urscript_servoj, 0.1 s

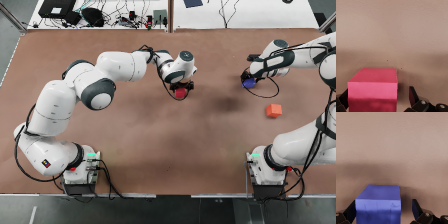R joints -5 19 5 -136 -2 155 2, 500 -520 26, 0 1 -100, 1 -100 -1, 90. L joints -44 51 -14 -81 15 130 -64, 426 -56 21, 0 0 -100, 2 -100 0, 90. Camera -110 24 1019, 36 1 -93, 0 -100 0
servoj([-0.0937, 0.3318, 0.0934, -2.3808, -0.0403, 2.7051, 0.0278]) # right
rq_move(0) # right
servoj([-0.7651, 0.8857, -0.2470, -1.4206, 0.2613, 2.2654, -1.1162]) # left
rq_move(0) # left

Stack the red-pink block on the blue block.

servoj([-0.0889, 0.3331, 0.0913, -2.3797, -0.0511, 2.7069, 0.0359]) # right
servoj([-0.7607, 0.8837, -0.2514, -1.4173, 0.2587, 2.2605, -1.1014]) # left
